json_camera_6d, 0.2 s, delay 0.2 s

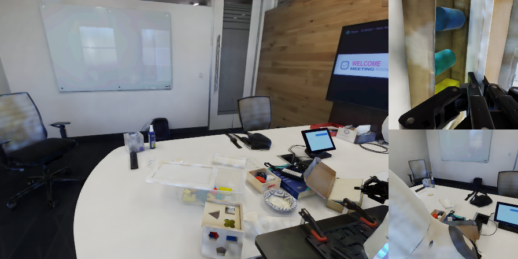R 806 295 929, -64 21 74, -34 -94 -3, 6. Camera 670, 2 -94 -35
{"arm": {"position": [0.806, 0.295, 0.929], "rotation": [-0.685, 0.272, -0.676, -0.343, -0.939, -0.031], "gripper": 0.006}}

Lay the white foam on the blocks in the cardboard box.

{"arm": {"position": [0.806, 0.298, 0.930], "rotation": [-0.683, 0.269, -0.679, -0.342, -0.939, -0.029], "gripper": 0.000}}
